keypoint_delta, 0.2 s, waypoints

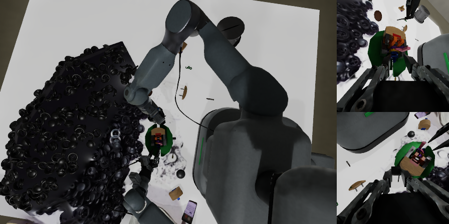R -33 952 52, 37 85 -37, -72 1 -69, 26. L -71 978 -108, 29 65 70, 90 -44 4, 35. Camera 1187, 0 99 12, 100 0 0

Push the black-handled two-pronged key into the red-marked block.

R493494504484484452518484491 L494500502510495497505504496
